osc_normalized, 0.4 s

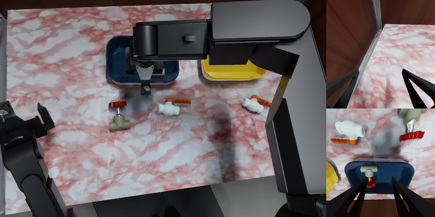R 587 -115 120, 1 -2 -100, 36 93 -1, 55. L 599 257 117, 82 6 -57, -1 -99 -12, 99. Base. Camera 349 13 791, 15 -19 -97, -41 -90 12

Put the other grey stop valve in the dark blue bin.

[-0.207, 0.318, -0.014, 0.010, 0.005, 0.045, -0.13, 0.000, 0.000, 0.000, 0.000, 0.000, 0.000, -0.98, 0.000, 0.000, 0.000]
